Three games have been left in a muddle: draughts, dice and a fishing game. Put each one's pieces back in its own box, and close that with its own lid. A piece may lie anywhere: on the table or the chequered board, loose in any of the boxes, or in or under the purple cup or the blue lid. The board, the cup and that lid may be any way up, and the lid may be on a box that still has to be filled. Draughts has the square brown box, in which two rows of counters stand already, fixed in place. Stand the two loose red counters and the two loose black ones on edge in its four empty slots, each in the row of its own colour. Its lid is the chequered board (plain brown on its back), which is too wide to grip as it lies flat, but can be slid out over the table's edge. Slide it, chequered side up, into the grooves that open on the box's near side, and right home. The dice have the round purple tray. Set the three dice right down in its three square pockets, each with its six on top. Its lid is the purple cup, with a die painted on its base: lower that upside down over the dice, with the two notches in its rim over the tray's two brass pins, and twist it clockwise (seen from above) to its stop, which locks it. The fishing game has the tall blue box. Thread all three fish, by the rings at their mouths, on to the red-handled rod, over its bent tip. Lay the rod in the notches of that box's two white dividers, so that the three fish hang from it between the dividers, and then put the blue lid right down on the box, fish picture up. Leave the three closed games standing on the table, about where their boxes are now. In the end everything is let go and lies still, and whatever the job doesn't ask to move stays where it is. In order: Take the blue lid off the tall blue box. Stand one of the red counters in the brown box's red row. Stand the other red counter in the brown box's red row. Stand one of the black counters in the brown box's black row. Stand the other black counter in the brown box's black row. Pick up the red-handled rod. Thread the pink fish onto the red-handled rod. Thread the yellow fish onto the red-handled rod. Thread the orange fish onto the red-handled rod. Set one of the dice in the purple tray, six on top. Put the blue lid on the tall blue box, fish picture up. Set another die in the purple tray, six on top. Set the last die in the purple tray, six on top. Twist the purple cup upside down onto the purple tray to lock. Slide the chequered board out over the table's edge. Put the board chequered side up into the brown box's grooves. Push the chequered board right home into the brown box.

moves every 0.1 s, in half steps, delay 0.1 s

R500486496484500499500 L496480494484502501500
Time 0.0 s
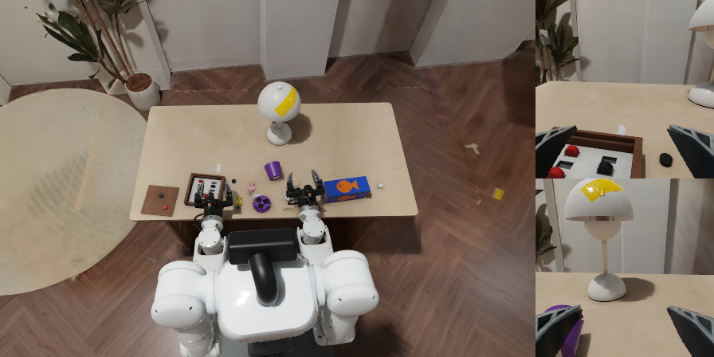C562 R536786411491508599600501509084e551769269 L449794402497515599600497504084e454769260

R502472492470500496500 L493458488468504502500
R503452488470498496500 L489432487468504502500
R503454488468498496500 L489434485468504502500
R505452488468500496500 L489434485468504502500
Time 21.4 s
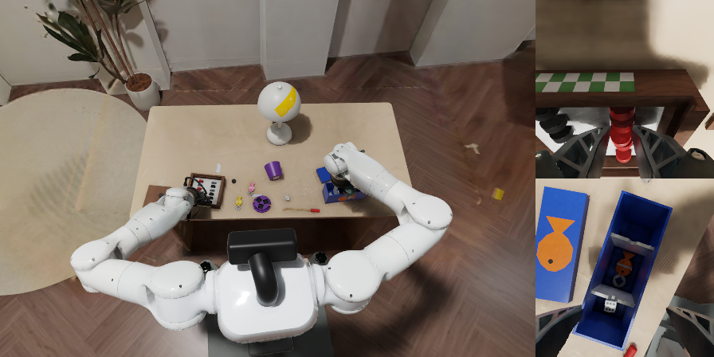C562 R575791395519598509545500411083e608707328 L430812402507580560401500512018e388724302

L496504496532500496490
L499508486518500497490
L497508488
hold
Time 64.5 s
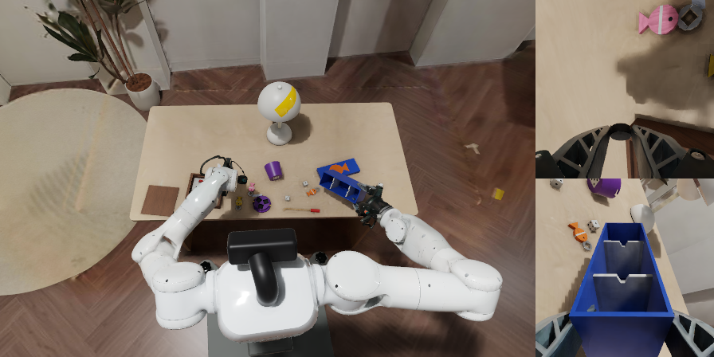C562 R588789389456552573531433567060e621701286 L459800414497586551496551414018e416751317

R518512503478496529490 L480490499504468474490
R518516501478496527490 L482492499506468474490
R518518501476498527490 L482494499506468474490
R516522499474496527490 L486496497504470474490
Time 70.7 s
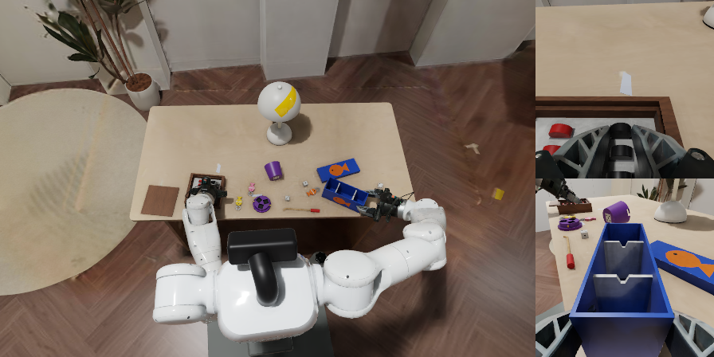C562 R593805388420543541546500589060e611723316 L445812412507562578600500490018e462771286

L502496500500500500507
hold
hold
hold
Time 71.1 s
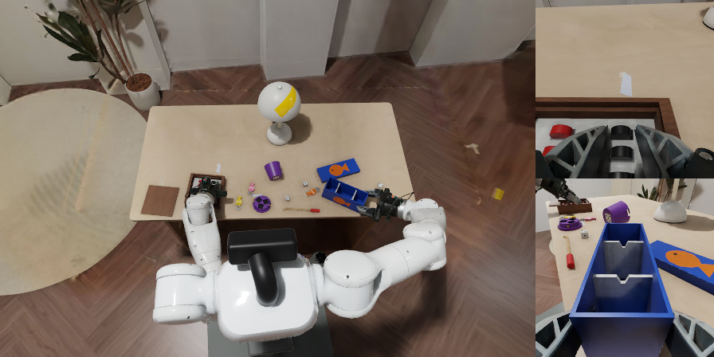C562 R593805388420543541546500589060e611723316 L445812412507562578600500491025e462771286

hold
hold
R500498500500500500519
R500498500500500500519
R500498500500500500514
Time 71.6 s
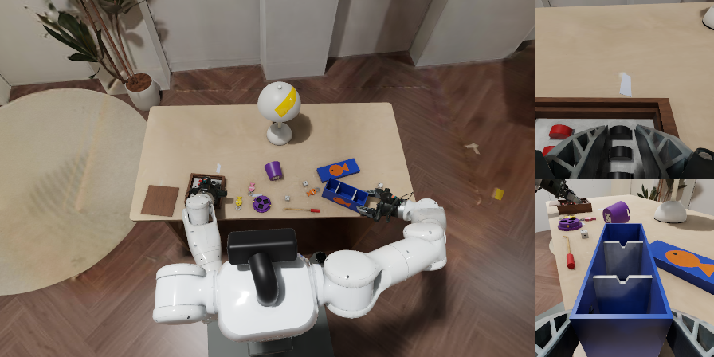C562 R593805388420543541546500589076e611723316 L445812412507562578600500490025e462771286

hold
hold
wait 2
R508472496 L499478490
R514442493 L497454480
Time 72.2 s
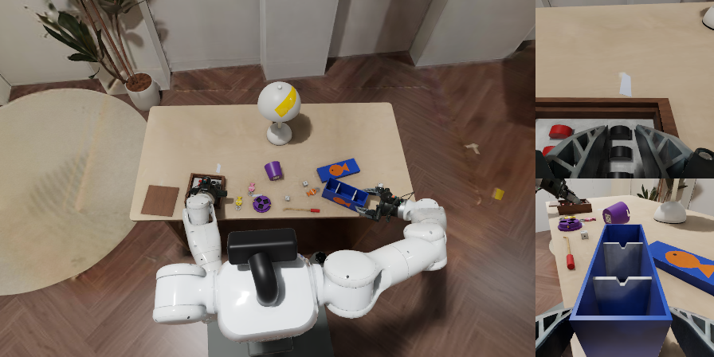C562 R594802387420544541546500589077e613718313 L445809410508563577600500491025e462771285

R511422491500498494500 L497432488
R495420488499494488500 L498422500
R460446492499490480500 L498448506
R434478494500488474500 L498476508
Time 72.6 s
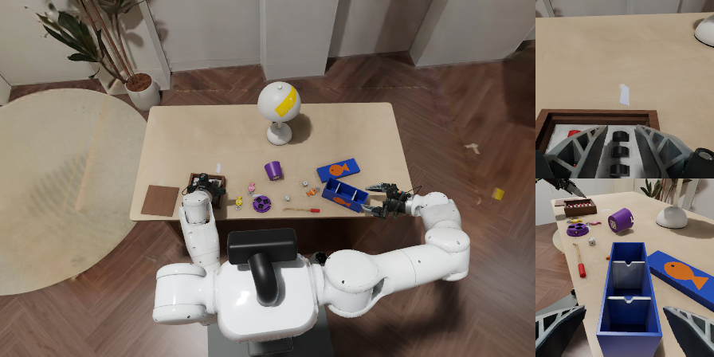C562 R594792385424554537543498590077e618709306 L445798410507562578600500491025e462771284

R438488496501490484500
R442496497499490484500
R436512492495488476500
R442502497499488484500
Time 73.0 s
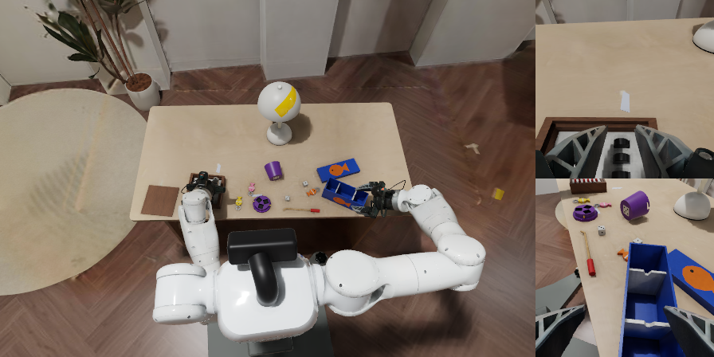C562 R580793383432567529534493594077e620704300 L445798410507562578600500491025e461771285

R444504495499490482500
R442518493498488474500
R442508495499488482500
R444512497497490482500
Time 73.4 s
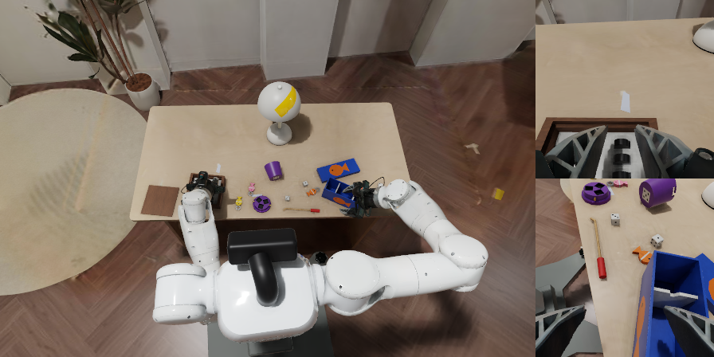C562 R571796382440576524527490596077e620704301 L445798410507562578600500490025e462771285

R440524494496488474500 Le512498503
R442514497497488484500 Le512498503
R448522491495488484500
R456530491495490478500
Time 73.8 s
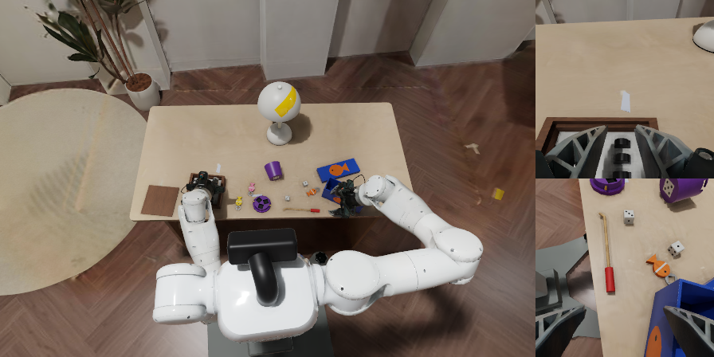C562 R563800381453586519520490598077e618705305 L445798410508562578600500490025e462771285

R446524493497488482500e488522533
R470512496499494490500e493518516
R478516495498496494500
R484524495496496492500
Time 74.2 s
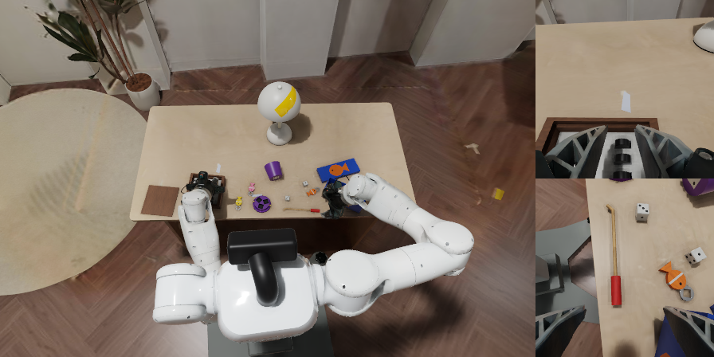C562 R556804381461591516514489598077e616708311 L444798410507562578600500491025e462771285

R482522497496496494500
R488520497498496494500
R492518498498498494500
R490516495498498496500
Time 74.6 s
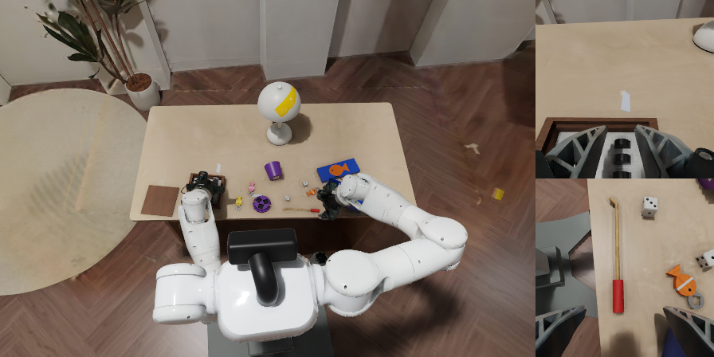C562 R553808380465593514511490599077e615710314 L444798410507562578600500490025e463771285

R492516498498498496500
R492516496498498496500
R492512498
R496508498
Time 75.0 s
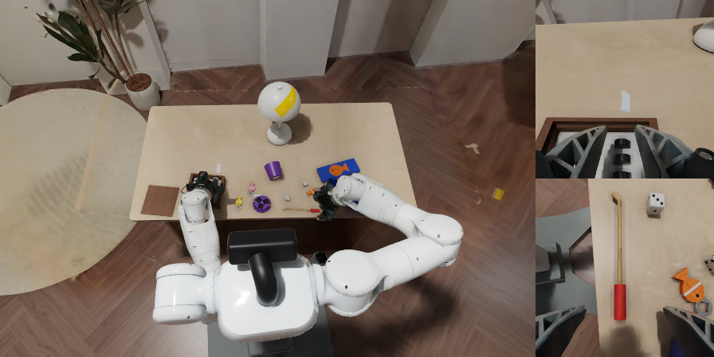C562 R552810380467593513509490599077e614711316 L444798410507562578600500490025e463771285

R500504498
R500504496
R500504496
R500502496
